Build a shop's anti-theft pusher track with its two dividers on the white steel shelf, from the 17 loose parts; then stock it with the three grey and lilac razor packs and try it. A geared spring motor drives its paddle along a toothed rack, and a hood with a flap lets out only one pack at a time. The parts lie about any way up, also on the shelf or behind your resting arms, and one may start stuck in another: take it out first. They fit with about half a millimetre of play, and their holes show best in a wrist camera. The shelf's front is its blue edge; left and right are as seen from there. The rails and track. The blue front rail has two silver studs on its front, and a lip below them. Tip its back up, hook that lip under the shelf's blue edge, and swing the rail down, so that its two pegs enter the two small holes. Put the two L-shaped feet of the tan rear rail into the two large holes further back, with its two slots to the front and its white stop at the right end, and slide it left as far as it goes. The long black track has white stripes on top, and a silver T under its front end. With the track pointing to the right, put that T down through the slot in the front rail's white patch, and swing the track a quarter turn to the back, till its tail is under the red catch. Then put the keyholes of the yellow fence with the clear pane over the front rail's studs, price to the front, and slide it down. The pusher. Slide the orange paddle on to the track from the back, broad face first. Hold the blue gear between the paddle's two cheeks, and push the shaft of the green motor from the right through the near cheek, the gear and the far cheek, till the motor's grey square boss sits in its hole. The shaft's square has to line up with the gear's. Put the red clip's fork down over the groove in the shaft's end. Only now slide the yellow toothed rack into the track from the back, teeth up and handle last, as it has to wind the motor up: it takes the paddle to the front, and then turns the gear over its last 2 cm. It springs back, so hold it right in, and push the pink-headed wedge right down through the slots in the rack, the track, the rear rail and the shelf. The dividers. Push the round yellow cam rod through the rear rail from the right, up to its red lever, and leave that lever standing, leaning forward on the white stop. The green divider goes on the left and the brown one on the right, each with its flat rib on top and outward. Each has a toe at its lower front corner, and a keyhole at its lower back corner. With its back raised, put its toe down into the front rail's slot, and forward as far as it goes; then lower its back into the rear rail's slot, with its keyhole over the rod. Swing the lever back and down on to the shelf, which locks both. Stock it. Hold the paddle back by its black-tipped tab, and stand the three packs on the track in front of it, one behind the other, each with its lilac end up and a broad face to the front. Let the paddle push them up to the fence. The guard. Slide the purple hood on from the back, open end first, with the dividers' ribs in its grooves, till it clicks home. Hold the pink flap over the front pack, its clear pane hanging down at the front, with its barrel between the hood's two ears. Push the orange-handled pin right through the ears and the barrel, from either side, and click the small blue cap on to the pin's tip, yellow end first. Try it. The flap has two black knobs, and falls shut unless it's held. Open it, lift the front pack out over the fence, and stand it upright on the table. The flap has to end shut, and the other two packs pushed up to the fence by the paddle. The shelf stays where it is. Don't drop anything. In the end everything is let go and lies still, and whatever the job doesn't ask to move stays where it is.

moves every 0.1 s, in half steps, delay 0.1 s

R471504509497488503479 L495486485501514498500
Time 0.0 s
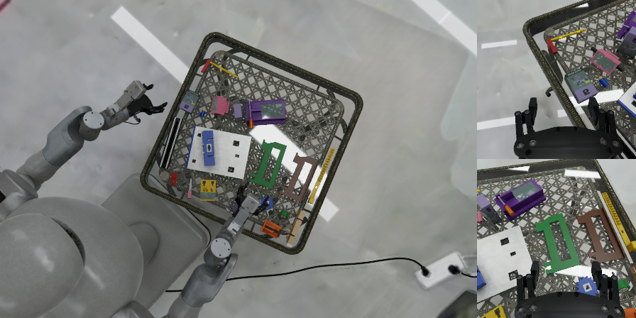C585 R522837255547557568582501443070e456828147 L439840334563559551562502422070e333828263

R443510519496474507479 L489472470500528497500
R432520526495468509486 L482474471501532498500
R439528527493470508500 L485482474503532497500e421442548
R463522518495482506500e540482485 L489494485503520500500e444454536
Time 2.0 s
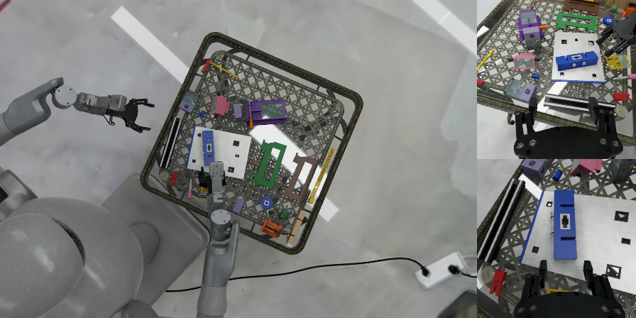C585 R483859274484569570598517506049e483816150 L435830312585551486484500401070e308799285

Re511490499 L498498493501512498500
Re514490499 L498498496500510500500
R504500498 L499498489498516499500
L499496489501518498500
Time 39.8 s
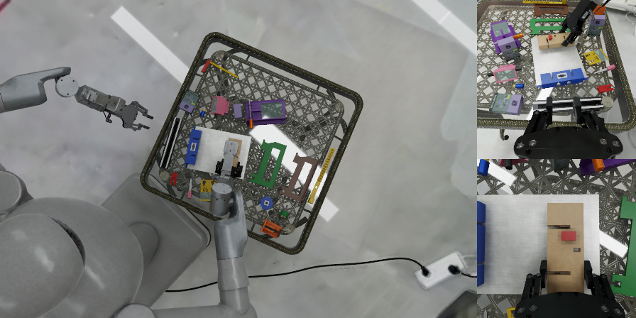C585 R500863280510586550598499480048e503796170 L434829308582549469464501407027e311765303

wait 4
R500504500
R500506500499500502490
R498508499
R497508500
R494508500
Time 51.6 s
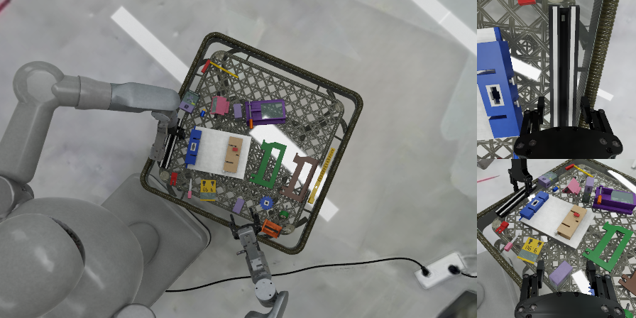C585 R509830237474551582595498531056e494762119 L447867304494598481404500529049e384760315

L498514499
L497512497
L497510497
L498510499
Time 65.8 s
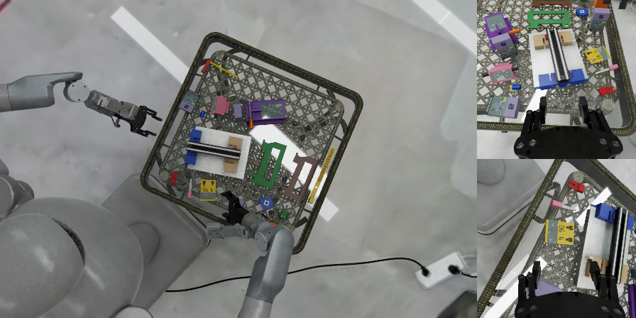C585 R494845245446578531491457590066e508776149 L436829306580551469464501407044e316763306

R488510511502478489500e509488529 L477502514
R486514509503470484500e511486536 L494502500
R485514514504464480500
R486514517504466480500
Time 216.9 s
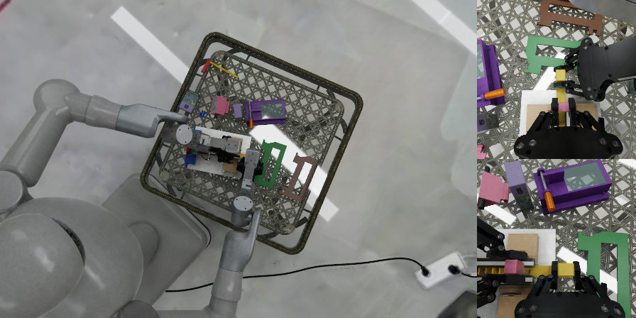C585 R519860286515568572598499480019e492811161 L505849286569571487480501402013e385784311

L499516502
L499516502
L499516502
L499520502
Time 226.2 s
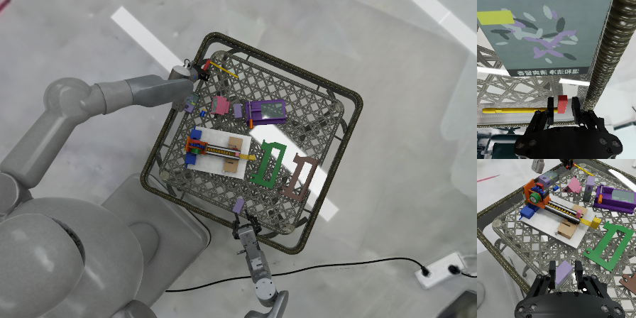C585 R509830237474551582595498532025e493763119 L473871366524587543413500549024e397774308

L502506501499500502476
L501504498499500502476
L503500497500502500486
L503500497500502500490
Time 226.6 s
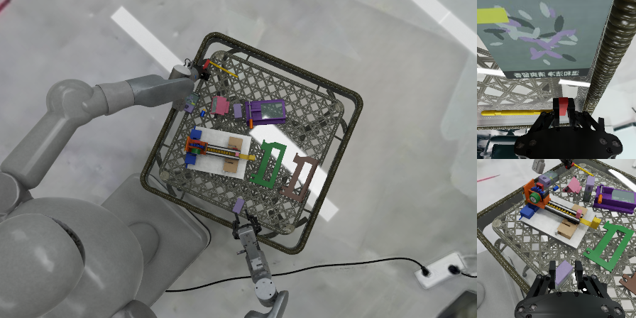C585 R509830237474551582595498532025e493763119 L473872367523588542413499549011e397774307

L501500498500500500490
L501500498500500500490
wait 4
L503466497
L501432496
L507402477491492492490
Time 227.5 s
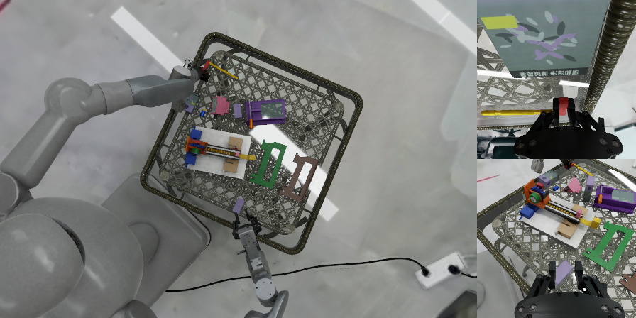C585 R509830237474551582595498532025e493763119 L473867365522588542413499549011e395770309

L508398451481484489490
L511408433476480487490
L512422428476478485490
L511442430478482486490
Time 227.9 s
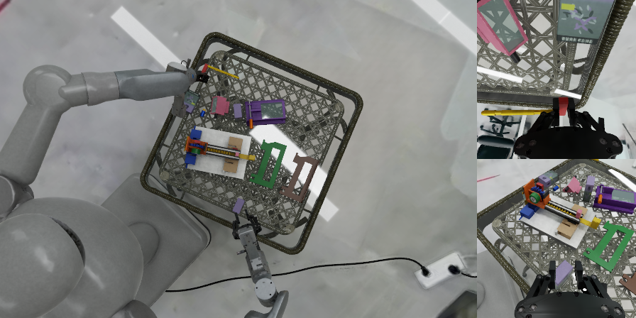C585 R509830237474551582595498532025e493763119 L474852354524592532408511537011e389760313

L507452437478482489490
L505464451482486490490e475498510
L507468450482486490490e474502509
L506472439479482490490
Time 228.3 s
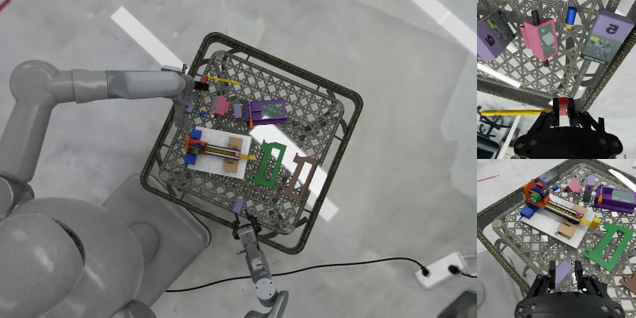C585 R509830237474551582595498532025e493763119 L475843341528594521405524521011e383757316

L505476449484488491490
L505474449484488491490
L506472441478482489490
L508476451484488491490
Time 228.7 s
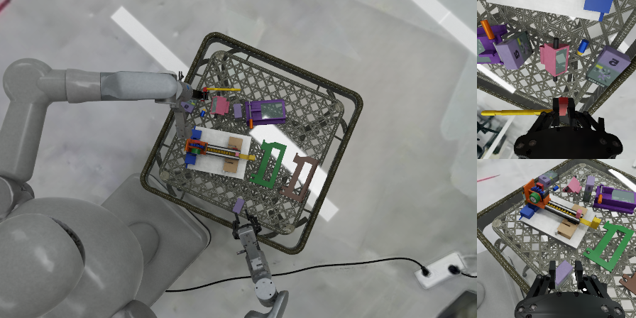C585 R509830237474551582595498532025e493763119 L476838328532594510405532506011e379757317

L504480453484486491490
L504478437478482489490
L505484451484488491490
L505486451484488491490
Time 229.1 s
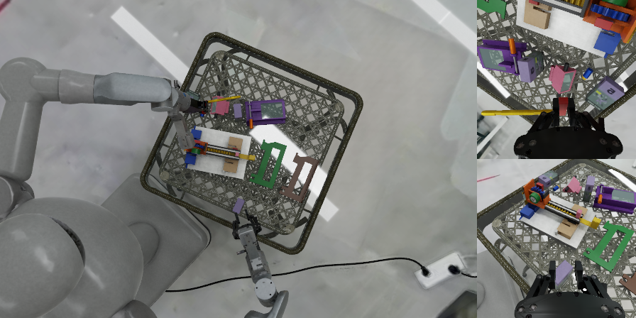C585 R509830237474551582595498532025e493763119 L477835318537593503407537492011e375758318

L506482439478482489490
L504486450484486491490
L504488450484486491490
L507486437478482489490
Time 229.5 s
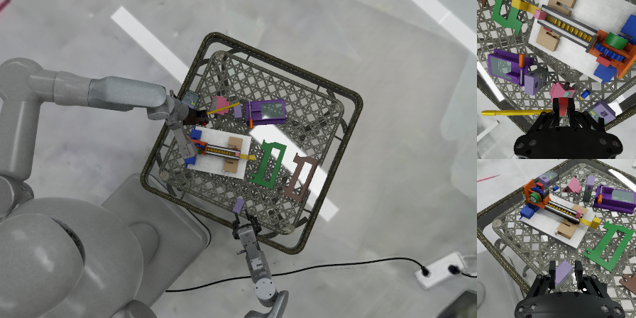C585 R509830237474551582595498532025e493763119 L478832307543590495412541476011e372760319

L505490451484488491490
L502492452482488493490
L506488439478482489490
L504492453484488491490
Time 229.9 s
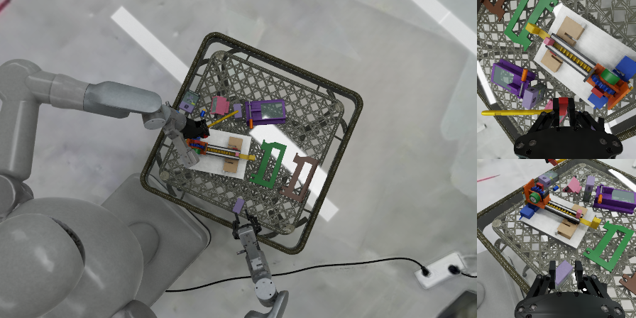C585 R509830237474551582595498532025e493763119 L479830297549586489417542462011e370763319

L501496450482488493490e487538499
L506492439478480489490e487548497
L504496447482488493490
L502498449482488493490
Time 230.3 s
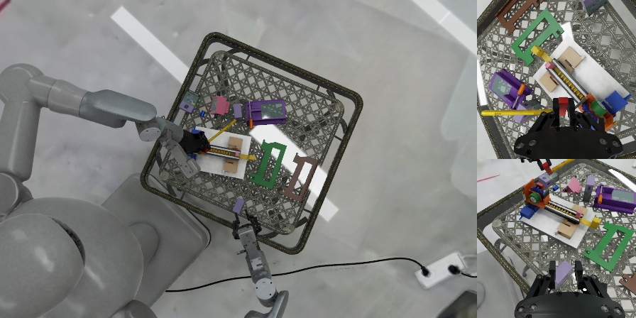C585 R509830237474551582595498532025e493763119 L480829286556581484425541448011e368770319

L507494440478480489490
L501500450482488493490
L501504450482488493490
L507500440478480489490
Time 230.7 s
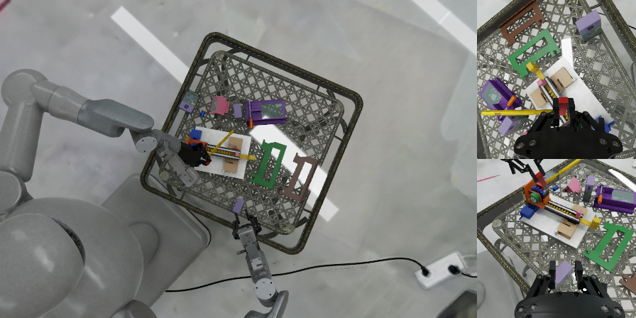C585 R509830237474551582595498532025e493763119 L481828276563576480434538436011e367778318

L501504448482490493490
L502506446482490493490
L507504440476480487490
L501508448481488494490
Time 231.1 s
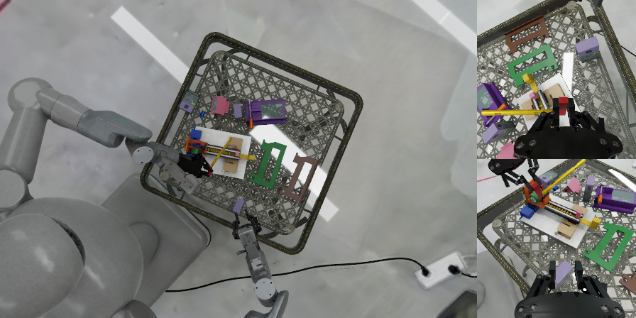C585 R509830237474551582595498532025e493763119 L483828266570568479445533424011e366788315

L499514446481488494490
L509508441476482487490
L499514446481490494490
L501518450481488494490
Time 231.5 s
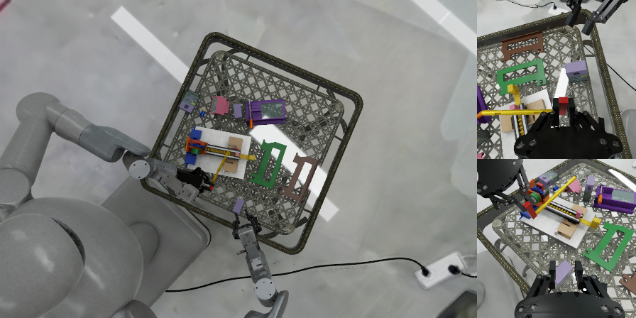C585 R509830237474551582595498532025e493763119 L484830255576560477455525414011e365801308

L509520444478480489490
L501520448481488494490
L500528452481490494490
L510534453478482489490
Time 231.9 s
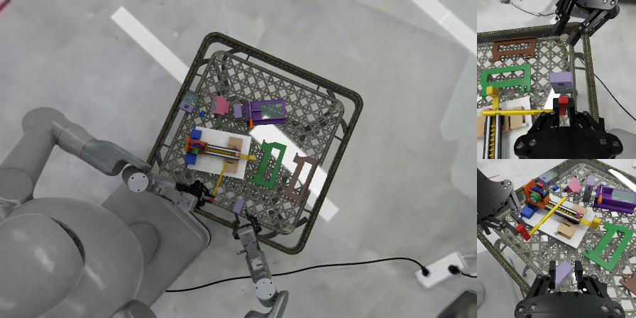C585 R509830237474551582595498532025e493763119 L485834246582553478465516408011e363811300

L501540453481486494490
L498550463484490497490
L504558474486488495490
L501570474487490497490
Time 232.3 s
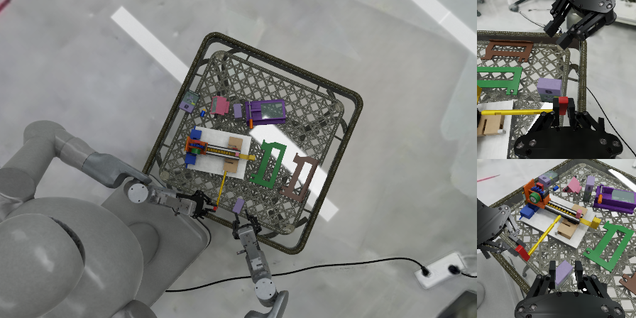C585 R509830237474551582595498532025e493763119 L486841239587545481475506403011e361819292

L501546480491494498490
L501540496
L503532505497498500490
L501534508
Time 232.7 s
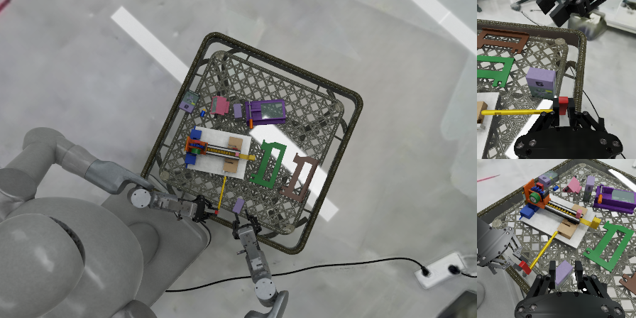C585 R509830237474551582595498532025e493763119 L487851237589543482479501402011e359822287

L500528506498498499490
L500524506e494506489
L499520504
L502514504
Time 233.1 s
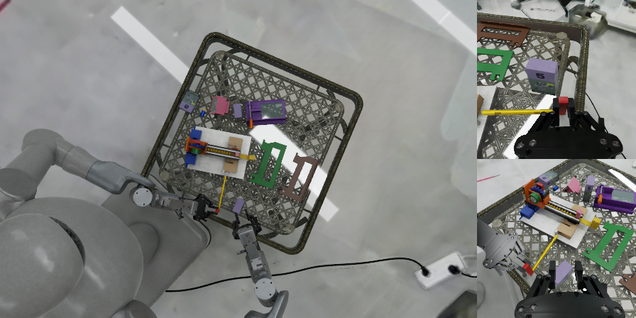C585 R509830237474551582595498532025e493763119 L487856237589542482480500402011e358823286

L502508504
L502504507
L504502511
L504502514
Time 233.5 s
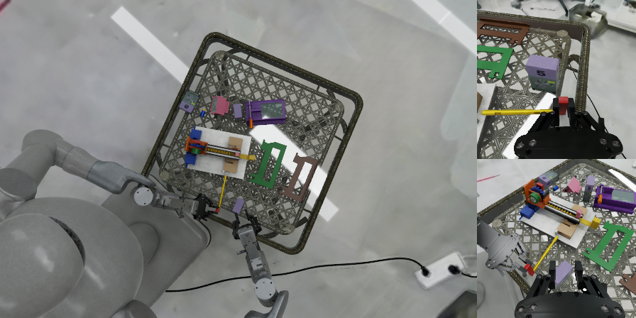C585 R509830237474551582595498532025e493763119 L487857238589542481480500402011e358823286

L504498514
L502498510
L502498507
L502498504
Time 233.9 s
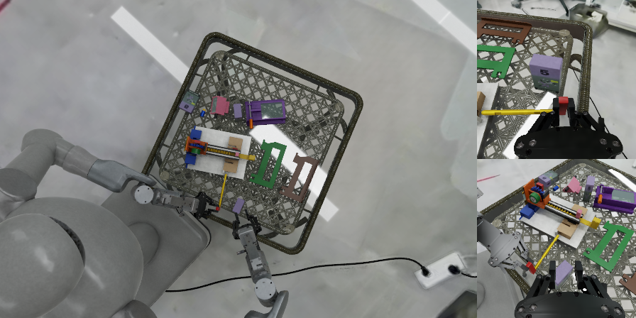C585 R509830237474551582595498532025e493763119 L487857239589542482480500402011e358823287

L502498504
L502498504
L502498504
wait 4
L500502503
L502502507
L501502508
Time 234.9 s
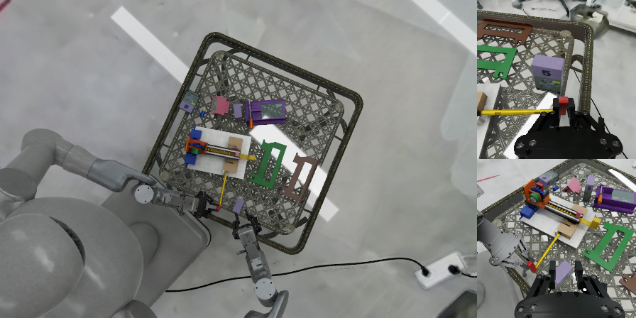C585 R509830237474551582595498532025e493763119 L488857240589542482480501402011e358823287

L501500508
L502502507
L502500507
L502500507
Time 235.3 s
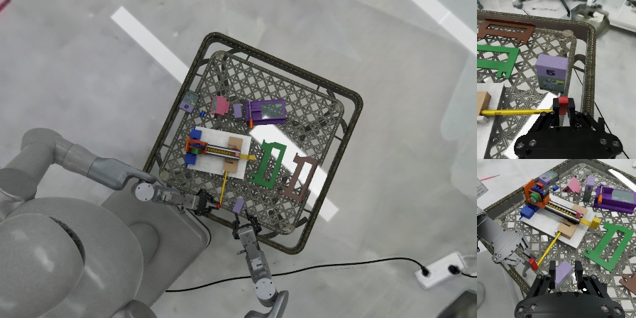C585 R509830237474551582595498532025e493763119 L488857242589542482480501402011e358822287

L500500506
L501500508
L502500513
L504500514
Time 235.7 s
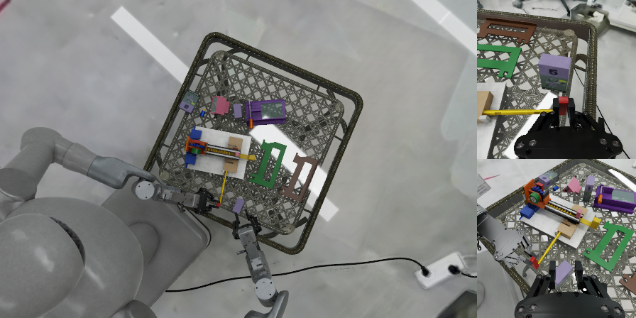C585 R509830237474551582595498532025e493763119 L488857243589542482480500402011e358822288

L504500514
L504500514
L504500514
L504500514
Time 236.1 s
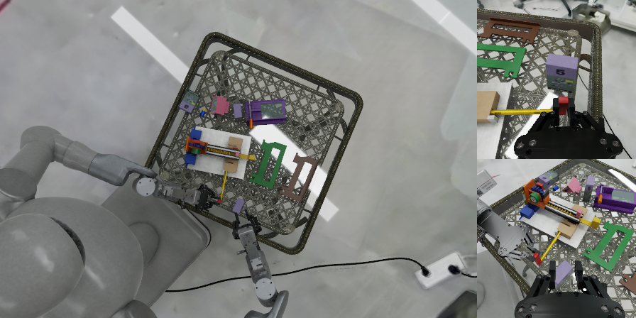C585 R509830237474551582595498532025e493763119 L489858246589542482480500402011e358821289

L502500513
L502500513
L504500514
L504500514
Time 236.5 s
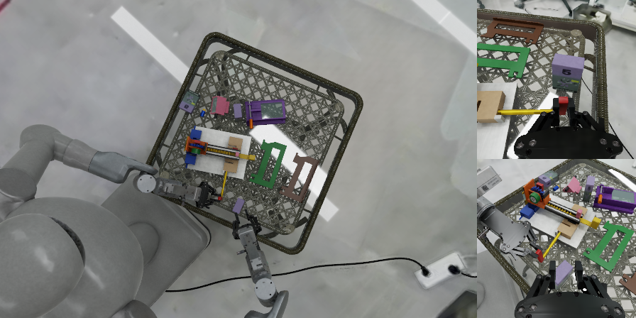C585 R509830237474551582595498532025e493763119 L489858248589542482480500402011e357820290

L501500514
L501500514
L504500514
L504500514
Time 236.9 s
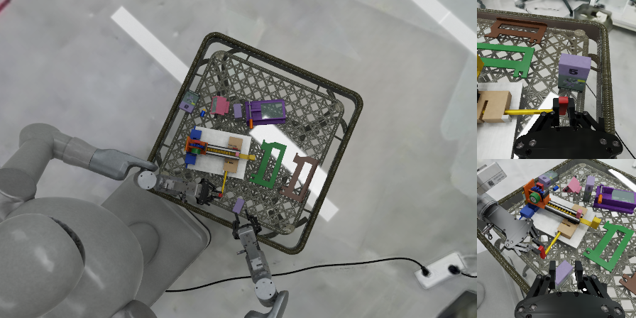C585 R509830237474551582595498532025e493763119 L490858251589542482480501402011e357820291

L502500513
L502500513
L502500513
L504500514
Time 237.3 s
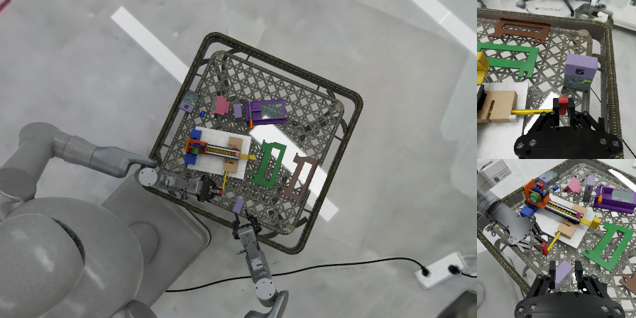C585 R509830237474551582595498532025e493763119 L490858254589542482480500402011e357819292

L504500514
L502500513
L501500514
L502500513
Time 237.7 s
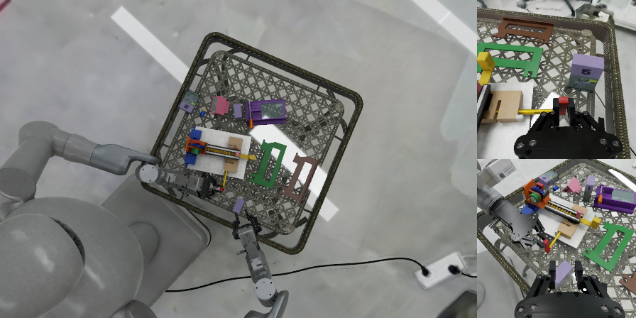C585 R509830237474551582595498532025e493763119 L491857256589542482480500402011e357819293

L504500514
L502500515
L504500514
L504500514
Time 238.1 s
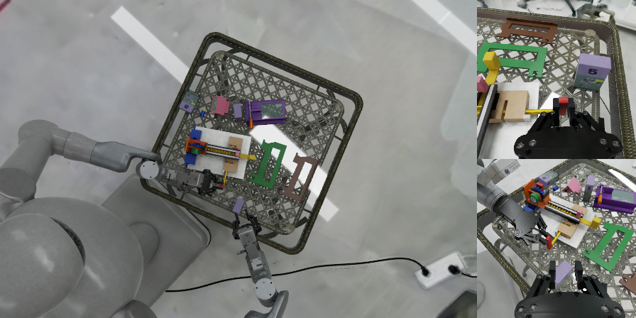C585 R509830237474551582595498532025e493763119 L491858259589542482480501402011e357818294

L504500514
L502500513
L502500513
L502500513
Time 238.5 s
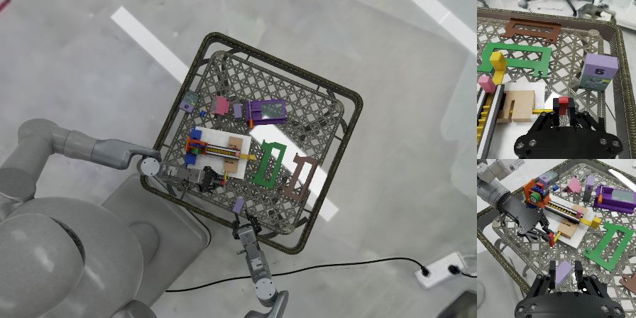C585 R509830237474551582595498532025e493763119 L492857261589542482480500402011e358817294

L502500513
L504500514
L502500515
L501500514e497504497
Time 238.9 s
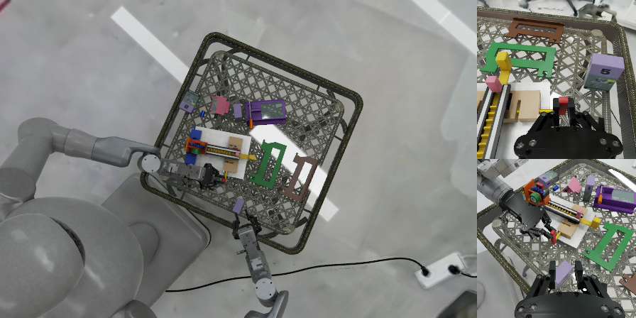C585 R509830237474551582595498532025e493763119 L492858264589542482480500402011e358817295

L502500513e498504496
L504500514
L504500517
L502500515
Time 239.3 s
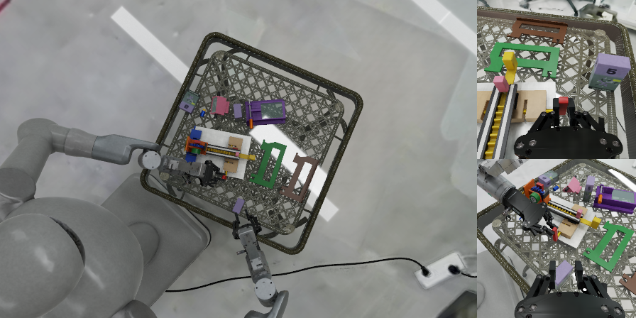C585 R509830237474551582595498532025e493763119 L493857267589542482480500402011e357817295

L504500514
L504500514
L502500513
L502500513
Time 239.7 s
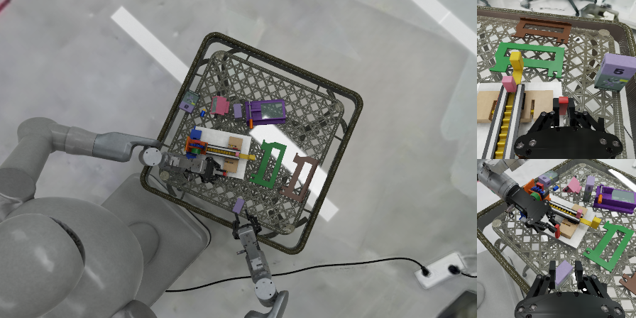C585 R509830237474551582595498532025e493763119 L493857269589542482480501402011e358816295

L504500514
L501500508
hold
hold
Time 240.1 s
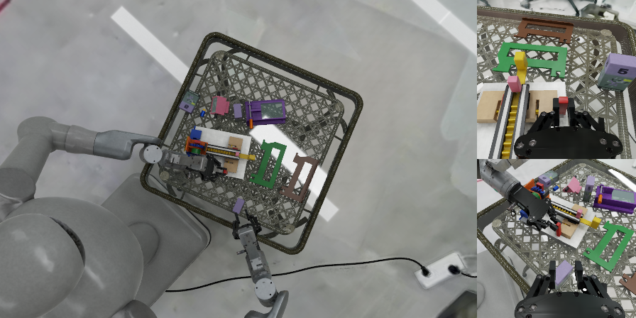C585 R509830237474551582595498532025e493763119 L494857270589542482480500402011e358816296

hold
L497500503500498500508
L496500505
L495502503
L495502503
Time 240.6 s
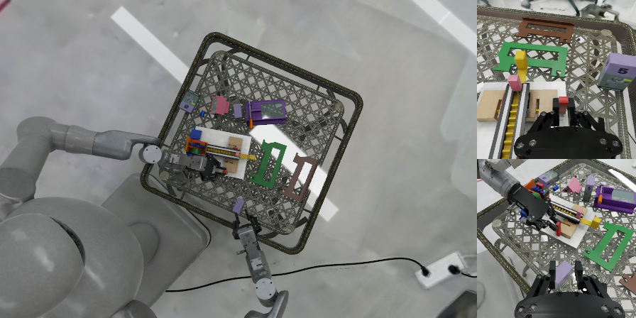C585 R509830237474551582595498532025e493763119 L493857271589542482480500402012e357816296

L492502503
L492504503
L495502503
hold
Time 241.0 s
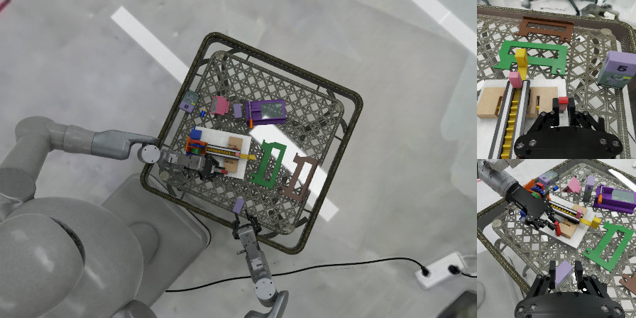C585 R509830237474551582595498532025e493763119 L492858271589542482480500402012e356816296

hold
hold
hold
R515508510490510499506 L502502501500500500514
R530516523477520499506 L502502501500500500509
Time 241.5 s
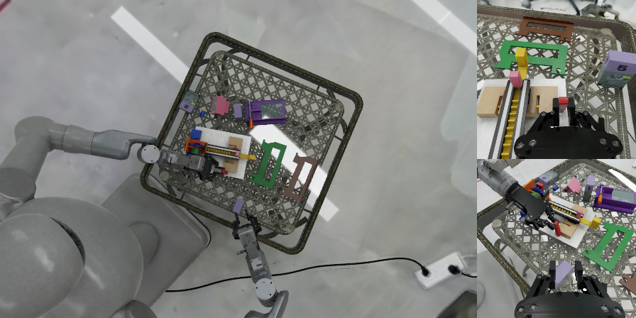C585 R510831237475553581595499530026e494765119 L492858271589542482480500402013e356816296

R534520537476520497505 L500500500500500500505
R533522545479520497500 L498500496
R534528549479522497500 L493490496
R534532549477522496500 L487482497
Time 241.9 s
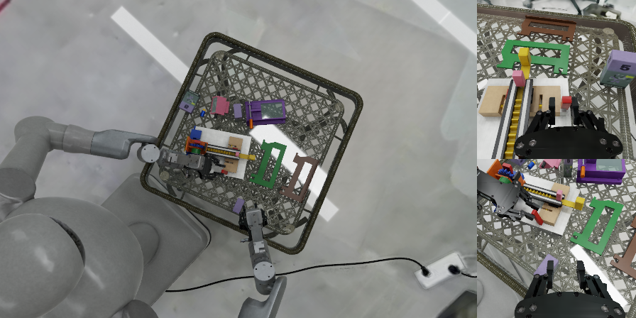C585 R517838243488568572599502515031e495777124 L492857272589542483481501402021e355815296

R532532552477522496500 L474464499
R532532552477522496500 L465452501
R529528546480518499500 L453454515499504502500
R524524539483516498500 L445464524
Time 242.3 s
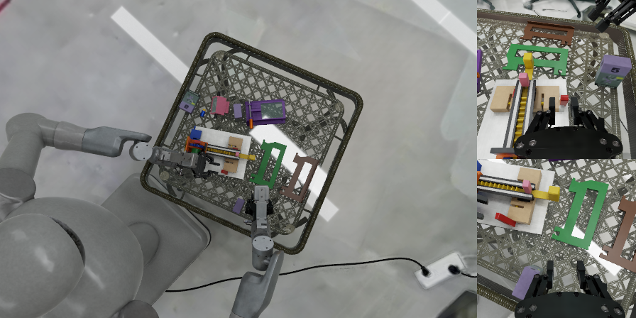C585 R524847252501582558600501497031e498792139 L485849274589542482480500402021e348811299

R524524534484516497500 L443468532502504501500
R521526534486514498500 L441474531500506503500
R522528533483514498500 L441478534500506503500
R523528531483516498500e522490567 L442478537500506503500
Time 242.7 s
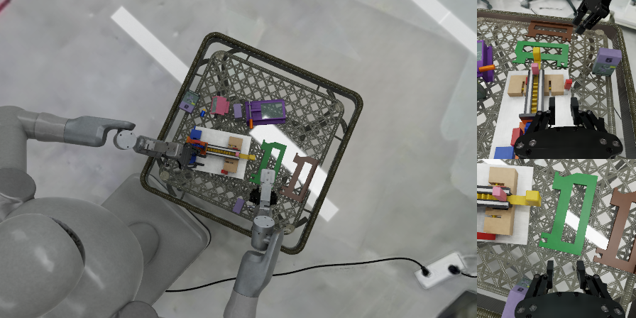C585 R529852257508587548599499487031e500797151 L475843280588543480478500403021e339804303

R521526534483514498500e533462563 L442478537500506503500
R529526528481514497500 L442478539503506503500
R529522531483514496500 L440478538e449458498
R515512519490508496500 L465488522e469478496
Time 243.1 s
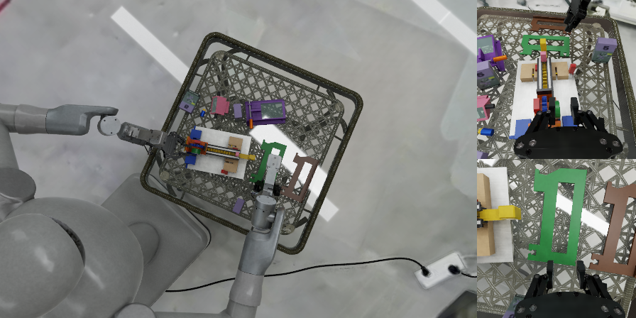C585 R534859264514593534597495475031e505792166 L462837289587545477474502404021e327794305

R514514520489508498500 L463494518497504503500
R520526523484514500500e507472568 L451486523497508503500
R523528531481514497500 L442482542502506504500
R518512521490508496500 L442482542502504504500
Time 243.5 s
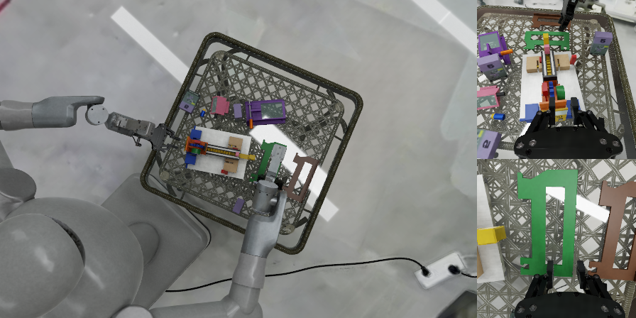C585 R537864268517596523594491467031e506788176 L453835294585546474470500405021e320786304

R503502508 L442480542502504504500
Re510474501 L445484539
Re511468502 L465492525502502501500
R511496496 L470496519500504503500
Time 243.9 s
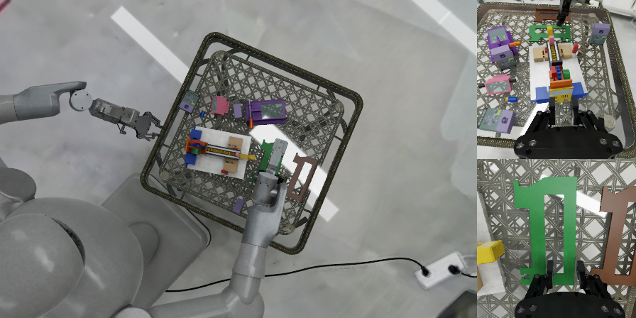C585 R537864269517596522594491467031e507785181 L443831302584548473468502405021e314777303

R507498498 L470494516
L473492519
Re509474502 L478494513500502500500
Re510468504 L481498510
